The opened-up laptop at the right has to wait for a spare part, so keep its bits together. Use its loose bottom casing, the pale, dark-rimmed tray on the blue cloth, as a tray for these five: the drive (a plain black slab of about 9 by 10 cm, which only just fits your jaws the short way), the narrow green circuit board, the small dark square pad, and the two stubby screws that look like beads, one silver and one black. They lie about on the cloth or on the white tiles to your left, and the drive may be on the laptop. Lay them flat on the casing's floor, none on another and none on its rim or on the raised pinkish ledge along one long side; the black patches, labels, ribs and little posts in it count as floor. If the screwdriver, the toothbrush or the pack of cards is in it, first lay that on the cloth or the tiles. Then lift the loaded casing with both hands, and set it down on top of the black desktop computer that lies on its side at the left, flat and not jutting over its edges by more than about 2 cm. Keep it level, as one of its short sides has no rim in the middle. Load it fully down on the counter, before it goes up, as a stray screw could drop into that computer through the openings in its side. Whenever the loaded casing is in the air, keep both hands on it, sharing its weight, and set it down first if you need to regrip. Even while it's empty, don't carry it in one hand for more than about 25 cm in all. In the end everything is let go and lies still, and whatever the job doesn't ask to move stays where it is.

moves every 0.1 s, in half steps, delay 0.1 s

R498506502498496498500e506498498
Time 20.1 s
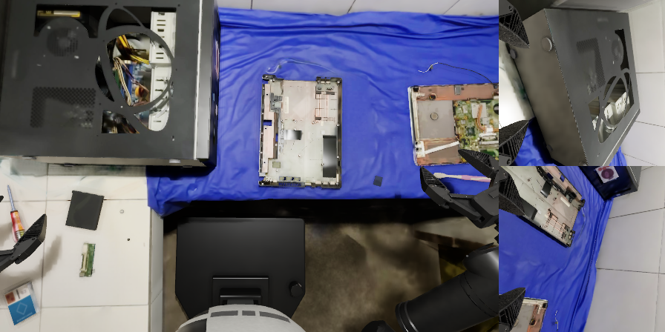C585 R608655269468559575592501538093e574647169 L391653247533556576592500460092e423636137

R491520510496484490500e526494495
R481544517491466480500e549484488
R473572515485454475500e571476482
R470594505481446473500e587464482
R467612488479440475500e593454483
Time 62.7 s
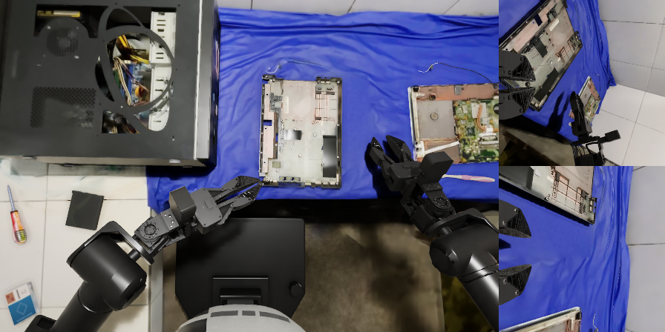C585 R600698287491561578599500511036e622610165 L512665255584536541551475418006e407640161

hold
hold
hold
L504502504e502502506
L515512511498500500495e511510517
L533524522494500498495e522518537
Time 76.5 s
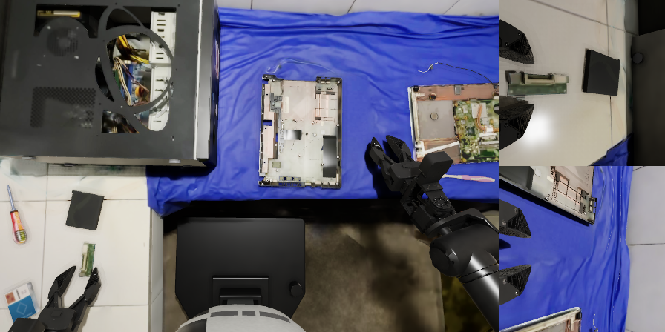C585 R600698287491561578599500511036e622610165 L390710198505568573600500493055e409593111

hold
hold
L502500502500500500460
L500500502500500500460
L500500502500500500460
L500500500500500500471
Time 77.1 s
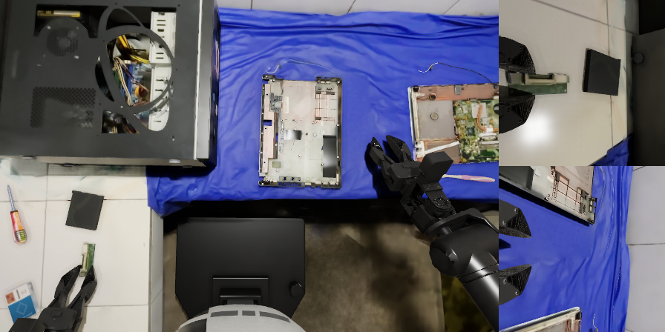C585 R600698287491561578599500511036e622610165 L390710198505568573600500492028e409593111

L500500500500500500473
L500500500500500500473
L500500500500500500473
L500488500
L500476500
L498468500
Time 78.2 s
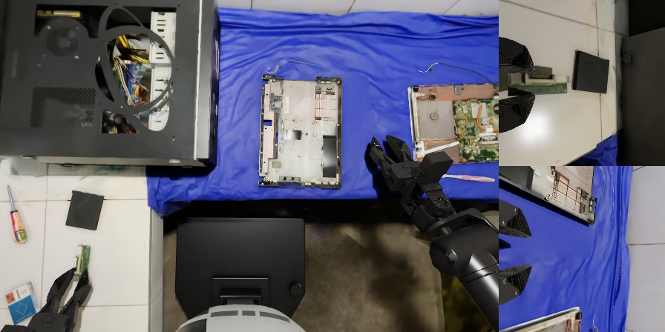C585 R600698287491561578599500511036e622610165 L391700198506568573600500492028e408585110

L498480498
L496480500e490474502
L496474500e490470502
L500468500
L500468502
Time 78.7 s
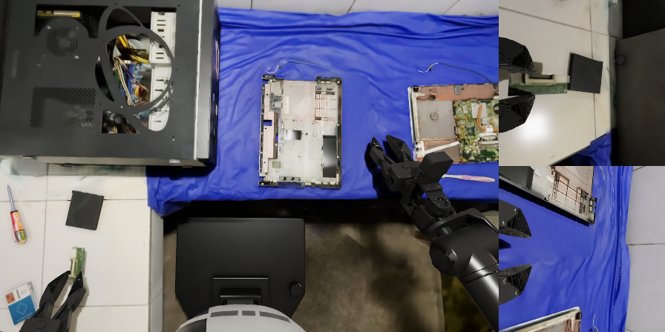C585 R600698287491561578599500511036e622610165 L391695198506568573600500492028e407579110

L498468500
L496468500
L496468500
L498468500
L500480498
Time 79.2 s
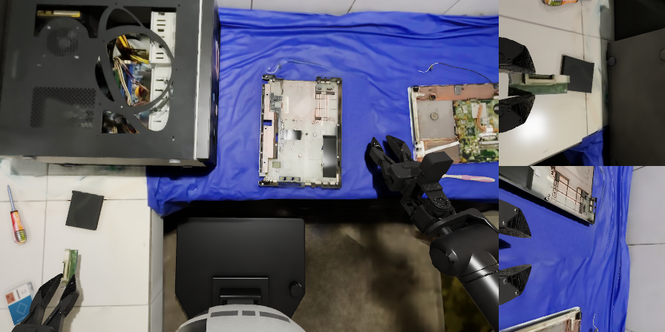C585 R600698287491561578599500511036e622610165 L391688198506568573600500492028e408572109

L500492498e492486504
Le490492504
hold
hold
hold
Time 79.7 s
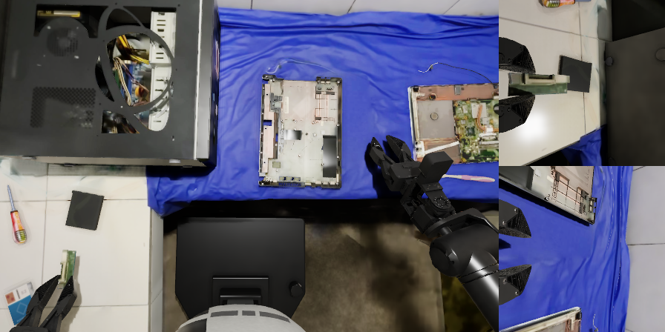C585 R600698287491561578599500511036e622610165 L391686198506568573600500492028e407571110

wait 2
L511500519502500494490e496508500
L543498566509500482490e490534504
L590484630518502463490e482570509
L641456679525510447490e477598519
L682412699531520436490e472614531
L706368688533532432490e470618546
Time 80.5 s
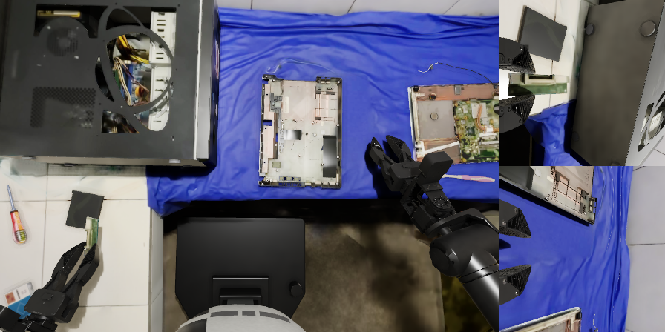C585 R600698287491561578599500511036e622610165 L411681224526555579595471488028e403583113

L712336650533540434490e473612555
L691326603529544444490e475596557
L653348555524540459490e480572551
L593398525517526477490e488544535
L538456508507512490490e495518514
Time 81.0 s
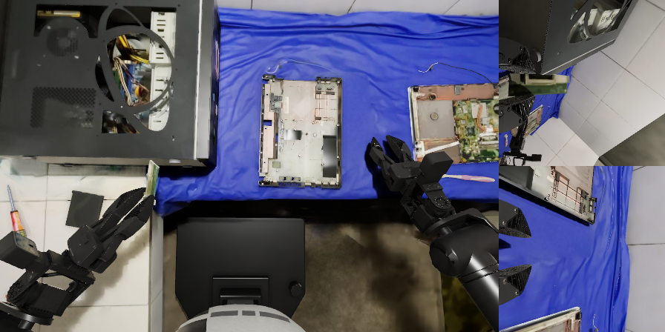C585 R600698287491561578599500511036e622610165 L456645251569514571562438453028e397606124

L510490502
hold
hold
hold
L504502502e502504502
L513506511498498500490e502516508
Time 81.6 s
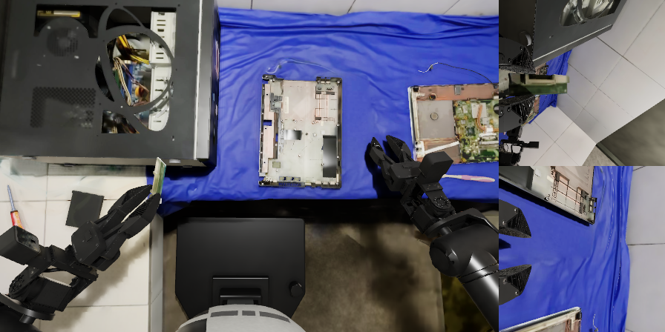C585 R600698287491561578599500511036e622610165 L459642251571511569559437449028e397609127

L525512525498498496490e505534520
L544512536498500494490e508552534
L562518545496500494490e510566548
L580514548496502494490e513574559
L599514549496508496490e516576575
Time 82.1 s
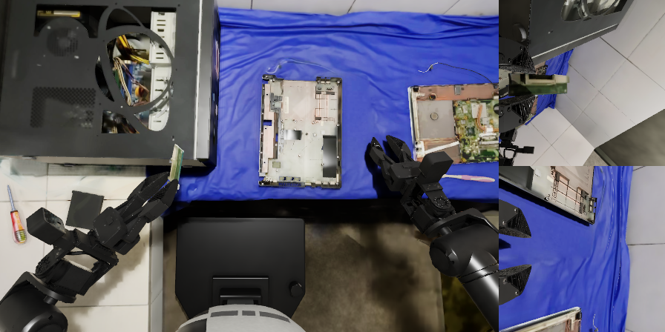C585 R600698287491561578599500511036e622610165 L468646259571512570558434452028e399619134

L613510549496512498490e516576589
L622506546498514502490e517572601
L630506538500516508490e519562607
L632506528501520512490e520552613
L627504518503522518490e518540617
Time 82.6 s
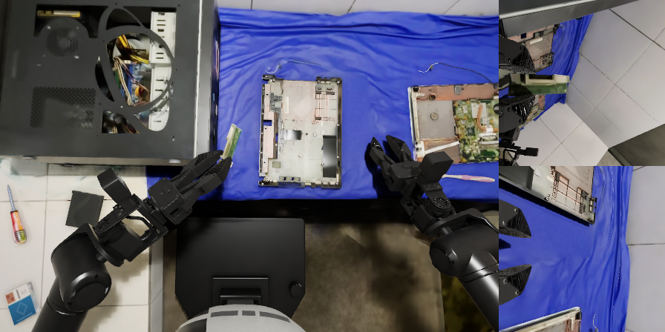C585 R600698287491561578599500511036e622610165 L496651270577517562556434449028e403636157

L615504512507520522490e516528615
L602508507509518524490e515516609
L584514502509516526490e515506599
L566514501509514526490e512500587
L548510502509512522490e510496572
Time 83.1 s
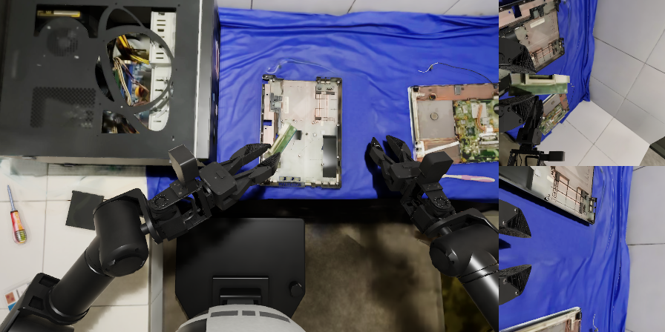C585 R600698287491561578599500511036e622610165 L521654273580530552560449438028e406641182

L532508502509510516490e507494554
L518506503504506510490e504496532
L506504502e503498514
hold
hold
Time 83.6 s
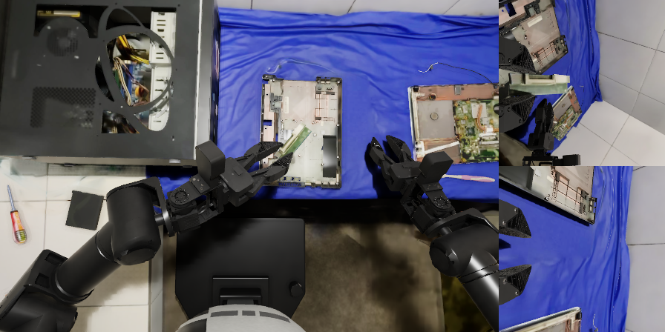C585 R600698287491561578599500511036e622610165 L527656273579536549561458432028e408640193

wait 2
L504504504e504502502
L515516511500500502490e513502513
L529534519498502504490e524504531
L545552526496504506490e534502548
L556566531494506510490e545500562
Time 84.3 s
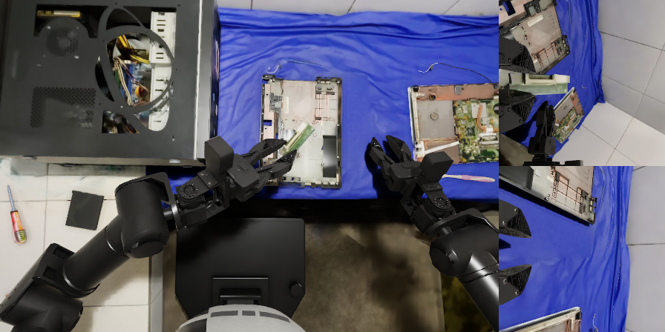C585 R600698287491561578599500511036e622610165 L530661276579539548561459432028e411641197

L564576535497510516490e556494573
L566582539499512520490e560486581
L562586539501512524490e562478583
L552586543505512528490e564470583
L539582550507512530490e562462581
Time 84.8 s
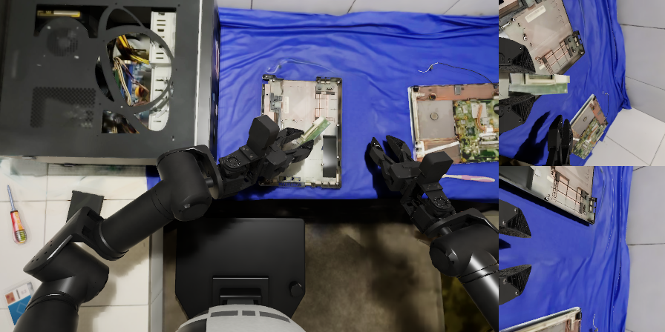C585 R600698287491561578599500511036e622610165 L545681285575552541561468428028e425638215

L521574559512510531490e560456575
L505562568516508531490e555454565
L493548568515506529490e549454556
L485534565513504527490e542458544
L485520553513502521490e532468532
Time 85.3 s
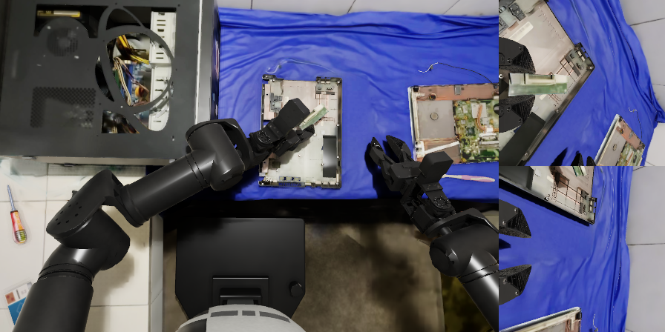C585 R600698287491561578599500511036e622610165 L548697300562566542562492422028e438628230

L490510533509502512490e519480519
L495506514502502506490e506492508
L498502504
hold
hold
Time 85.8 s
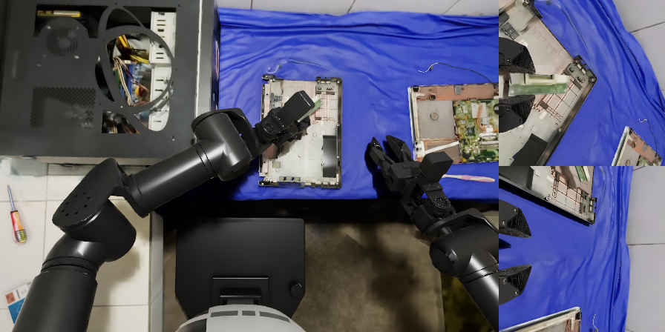C585 R600698287491561578599500511036e622610165 L546699306557569544561500421028e442624234

hold
L500510502
L500522500
L500532498
L500536494
L500532496
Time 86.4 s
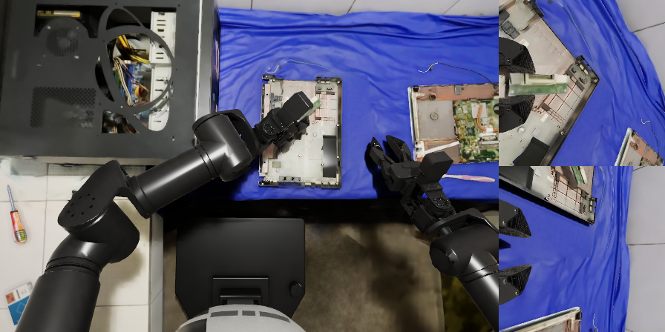C585 R600698287491561578599500511036e622610165 L546703306558568544561500421028e444625234

L500528496
L500522496
L500514496
L500510498
L500506498500500500514
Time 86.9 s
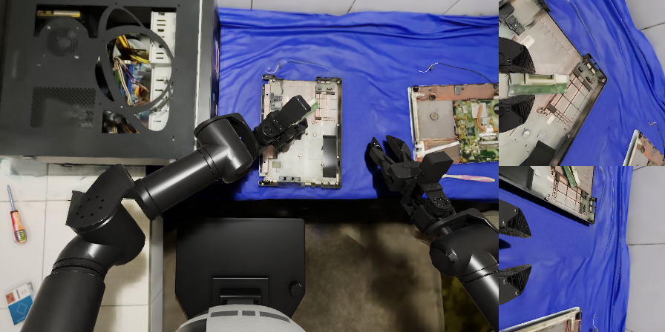C585 R600698287491561578599500511036e622610165 L546707306558569544561500421028e446626233

L500504498500500500514
L500504498500500500512
L500502498500500500505
hold
L500504498
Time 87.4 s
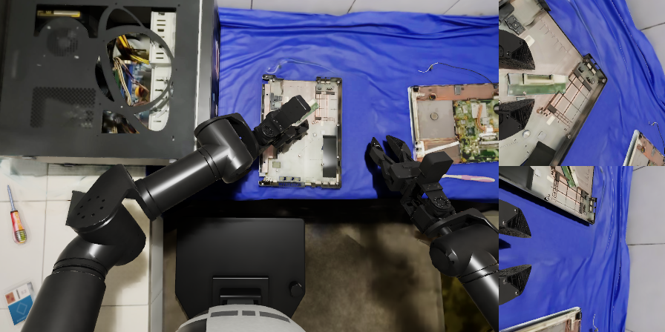C585 R600698287491561578599500511036e622610165 L546707306558569544561500421040e446626233

L500504498
L500492498
L500478496
L500470500
L500468504502500498540
L500470502502500500540e485484515
L498470500500500500540e485480517
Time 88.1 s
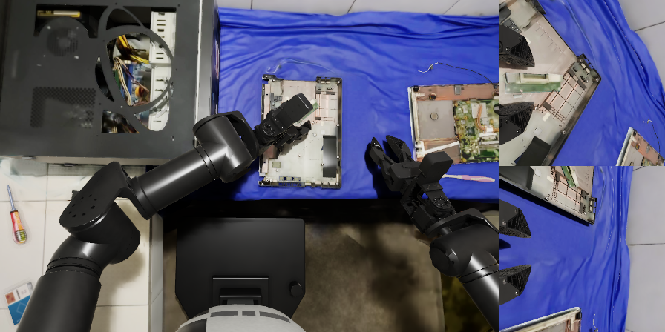C585 R600698287491561578599500511036e622610165 L546702306558569544561500421057e443625234

L500468502502500500526
L498472500500500500514
L500478498500500500506
L498486504
hold
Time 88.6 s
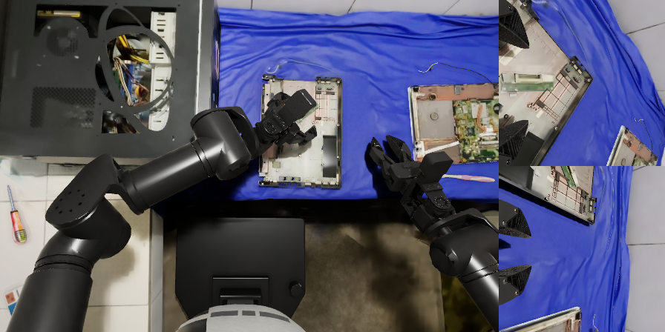C585 R600698287491561578599500511036e622610165 L546696306558568545561500421092e441622236

hold
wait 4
L504502492498500498500e500504498
L510502467492502494500e493516488
L519502435483502487500e485532473
L524496411479500481500e478548455
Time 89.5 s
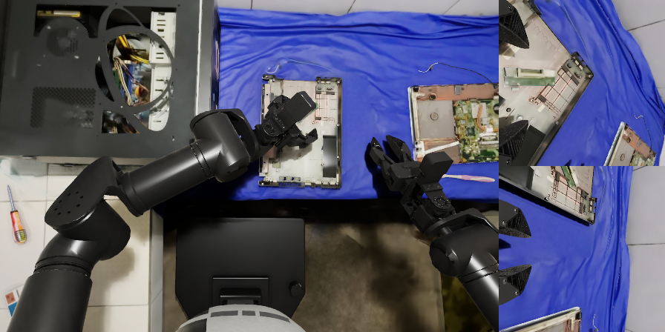C585 R600698287491561578599500511036e622610165 L547696301560568542561495421092e439624234

L521488395475498477500e471558437
L509474393473496473500e464564422
L489464400475494471500e455564406
L464456412477490473500e451560392
L438456423481488477500e446552381
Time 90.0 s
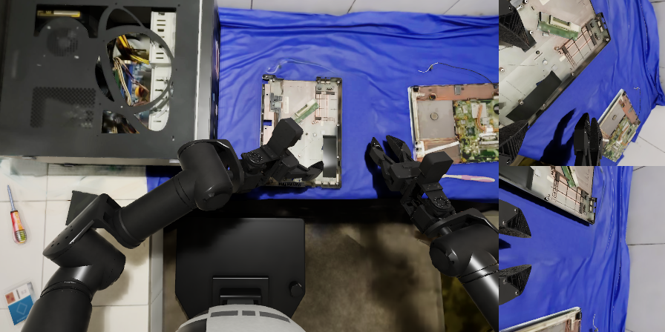C585 R600698287491561578599500511036e622610165 L549690276573562529558467426092e431638216

L413456436485484483500e444542373
L389464441490482491500e441528369
L375470444494484496500e441514367
L369478442498486502500e444500373
L371484442500486508500e448488380
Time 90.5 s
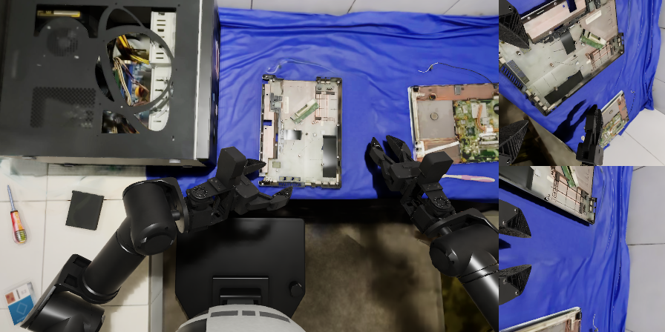C585 R600698287491561578599500511036e622610165 L524681259575558532563454437092e418645186

L381488440501490512500e453478394
L395490443501494516500e460474412
L414490452503496516500e468474429
L438492463503496512500e475478447
L463496476500498506500e484484467
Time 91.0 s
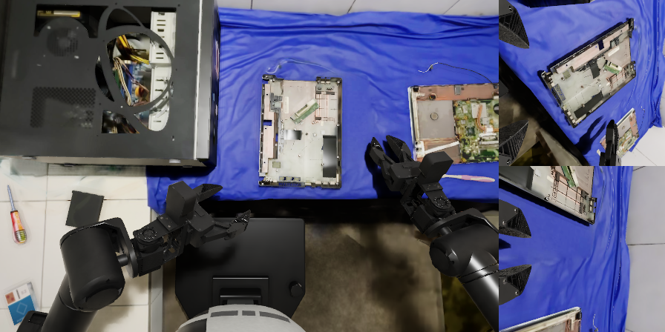C585 R600698287491561578599500511036e622610165 L499678246566566537571462441092e408641164

L483498489e493494486
L496500498
hold
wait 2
L490506506500496500500e500498494
L455524526498484500500e497492476
